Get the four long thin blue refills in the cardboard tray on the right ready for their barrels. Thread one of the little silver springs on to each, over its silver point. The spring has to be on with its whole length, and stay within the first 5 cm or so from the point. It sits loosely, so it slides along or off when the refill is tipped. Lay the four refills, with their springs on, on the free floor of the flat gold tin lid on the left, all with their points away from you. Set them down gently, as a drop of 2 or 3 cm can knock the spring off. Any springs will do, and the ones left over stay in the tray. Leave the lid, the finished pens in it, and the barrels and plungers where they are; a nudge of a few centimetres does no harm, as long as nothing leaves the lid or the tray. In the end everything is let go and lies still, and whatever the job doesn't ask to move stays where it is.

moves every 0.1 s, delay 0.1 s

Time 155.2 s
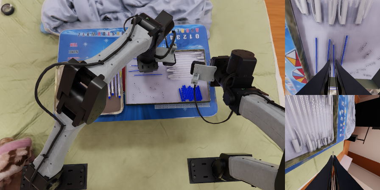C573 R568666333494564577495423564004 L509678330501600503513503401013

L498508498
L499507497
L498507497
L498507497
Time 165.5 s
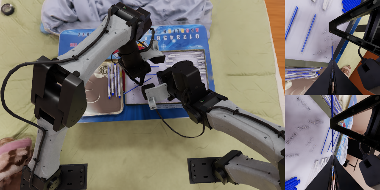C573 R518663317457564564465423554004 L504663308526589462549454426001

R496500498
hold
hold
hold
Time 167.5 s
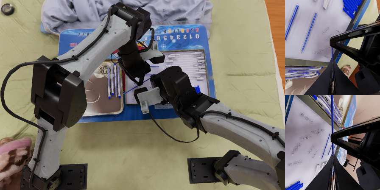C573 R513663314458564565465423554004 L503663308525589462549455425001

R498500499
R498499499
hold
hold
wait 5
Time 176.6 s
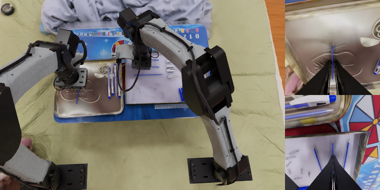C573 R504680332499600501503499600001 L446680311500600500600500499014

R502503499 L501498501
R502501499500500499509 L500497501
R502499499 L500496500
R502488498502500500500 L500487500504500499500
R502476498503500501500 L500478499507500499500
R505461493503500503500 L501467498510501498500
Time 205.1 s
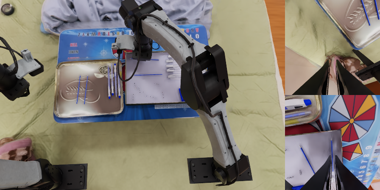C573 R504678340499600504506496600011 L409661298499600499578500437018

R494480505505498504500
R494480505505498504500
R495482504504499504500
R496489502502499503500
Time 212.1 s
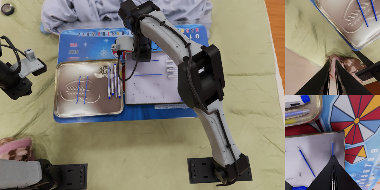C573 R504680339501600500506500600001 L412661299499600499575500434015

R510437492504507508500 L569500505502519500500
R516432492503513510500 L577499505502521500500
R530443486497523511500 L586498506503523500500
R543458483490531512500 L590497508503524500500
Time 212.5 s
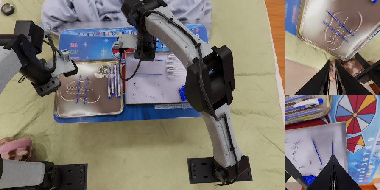C573 R508670336499600500512501599001 L435661302499600499556500417015

R558470477485539513500 L594498511502525500500
R563474475483544515500 L596500512501526500500
R566473475484547517500 L594502508499526501500
R565471479487548518500 L591502504498527501500
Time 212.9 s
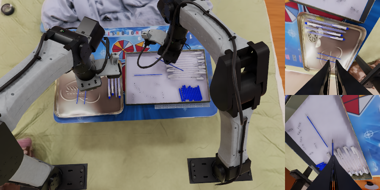C573 R530668330490598483549520585001 L468661308500600503526503404015

R560474481491544518500 L586502505498526501500
R556478482493540516500 L582503506499525501500
R542482486497531513500 L573508507500523500500
R532484491500524510500 L567513506501522499500
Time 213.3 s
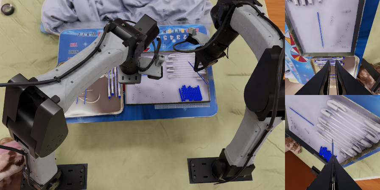C573 R555667323470592476579539547001 L499661314502600505499505400015

R514483496504514508500 L553519505501519499500
R503482501506507506500 L545523505501516499500
R496480505508503504500 L526523501499511501500
R494480506509502503500 L514522497498508501500
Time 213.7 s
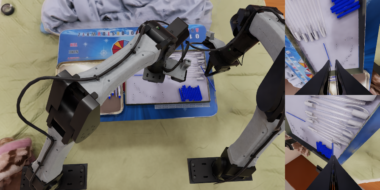C573 R562668320462589476584544532001 L517666318505600507481508402015

R495480506509501503500 L504516494498505502500
R495480506508501503500 L502511494498503501500
R495480506508501503500 L501510494498502501500
R495480506508501503500 L500510494498502501500
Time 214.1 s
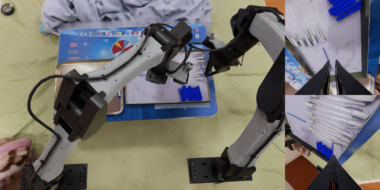C573 R562668320462589476584544531001 L518669318504600506478507403015

R496481506508501503500 L501509494498502501500
R497487504505500502500 L501508495498502501500
R499495502 L501507495
L501507495
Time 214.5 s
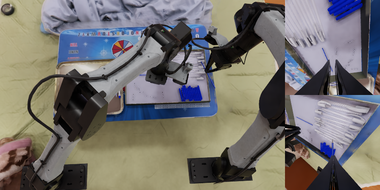C573 R561663321459590483583544534001 L518670317504600506477507403015

L501507496
L501506496
L501505497
L501503497
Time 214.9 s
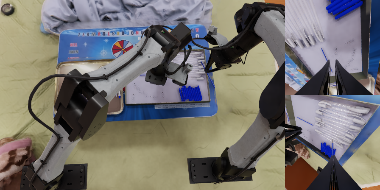C573 R560663321459590483583545534001 L518671317503600505476506403015

L501502498
hold
hold
hold
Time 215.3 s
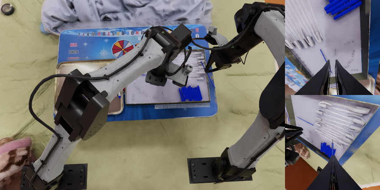C573 R560663321459590483583545534001 L518672316503600505476505403015

hold
hold
hold
hold
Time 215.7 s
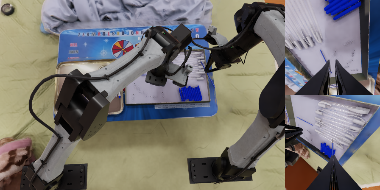C573 R560663321459589483583545534001 L518672316503600505476505403015

hold
L500503500
L500505500500501501500
L499511499499502502500
L498515498498502503500
L497518498497502504500
L496519498497501504500
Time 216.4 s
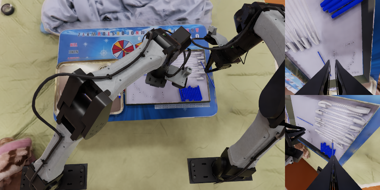C573 R560663321459589482583545534001 L518675316501600503475503403015

L497514498498501503500
L499507500
L500502501
hold
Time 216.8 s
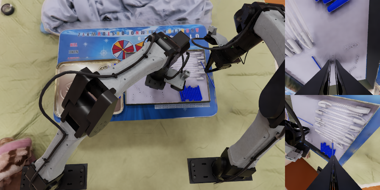C573 R560663321459589482583545534001 L517680315499600500474500403015

L499502500
L499502500
L499502500
L499502499
L499502499
L499502500
L499502500
L499502500
L499502499499500501495
L499502500499500501495
L499502499499500501495
L499501499499500501495
L499501499499500501495
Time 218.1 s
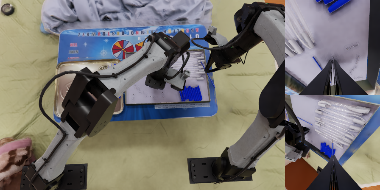C573 R561663321459589482583545534001 L518680316499600501474500404006

L499502499
hold
hold
hold
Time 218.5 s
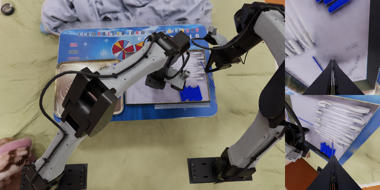C573 R561663321459589482583545534001 L518680316499600500474500404004

L499500499500500500509
L499498499
L498488499501500499500
L498477499503500497500
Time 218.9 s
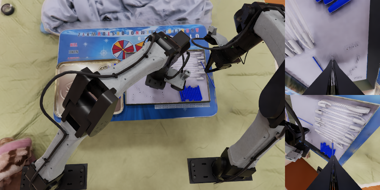C573 R561663321459589482583545534001 L518680316499600500474500404004

L512459517514500489500
L525440536526500481500
L532417550543505470500
L536396559558509461500
R488500497501496500500 L519396544563518459500
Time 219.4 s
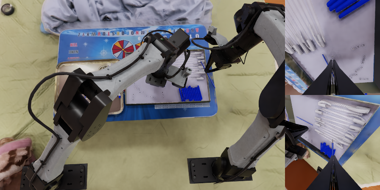C573 R561663321459589482583545534001 L519675320509598515472517406004

R477500493501492500500 L509402534565525458500
R451500483501483500500 L486439520555526470500
R430499473500475500500 L467470511547524481500
R420497469501471500500 L470485509534517489500
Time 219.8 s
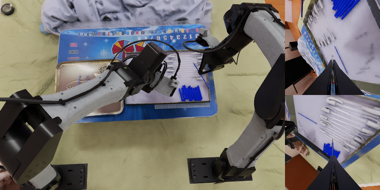C573 R552664318461589476579545542001 L514667320538580547461560430004

R420494470502471501500 L488484511524511493500
R442493478503479501500 L512466515520507490500
R460493487503486501500 L518461512516504489500
R481494497503494501500 L516463508512502490500
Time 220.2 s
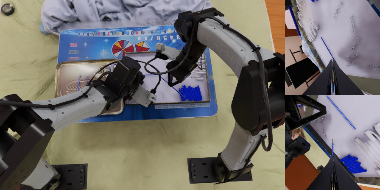C573 R527664307471589465561545565001 L505674319542573553454568443004

R494496501 L514466506510501491500
R499498500 L511468506509501492500
L508468508509500492500
L507468509509500492500
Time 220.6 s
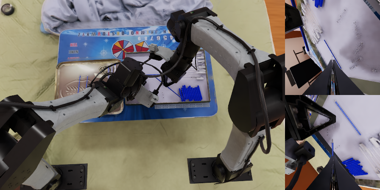C573 R524663307472590466558544568001 L507673318544572554453570446004

L507468509509499492500
L507468509508499491500
L506470508508499492500
L505476506506499494500
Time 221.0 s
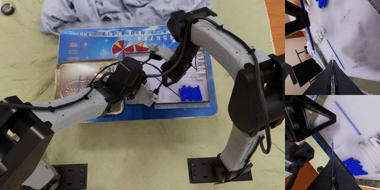C573 R524663307472590466558544568001 L508669319546569556455573448004

L502487504503499496500
L500498501
L499503500
L499504499
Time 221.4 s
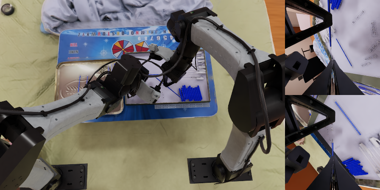C573 R524663307472590466558544568001 L509664321549563560459577452004

L498503499
L499503499
L499503499
L499502499
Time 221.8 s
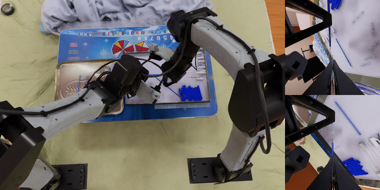C573 R524663307472590466558544568001 L509664321549564559459577451004

L499502500
L499502500
L500502499
L500502499
L499502499
L499502500
L499502500
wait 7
L502500499
L504498498
L505497498
L506496498
L506494500
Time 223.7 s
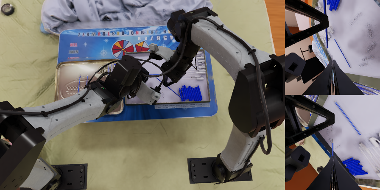C573 R524663307472590466558544568001 L509665320549565558458576451004

L506492501
L505491503
L504491505
L503490506502498499500
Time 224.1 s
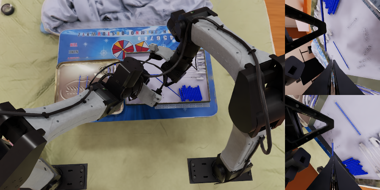C573 R524663307472590466558544568001 L510665318549566557457575450004

L503490506502498499500
L503490506503498499500
L503492505502499499500
L502495502
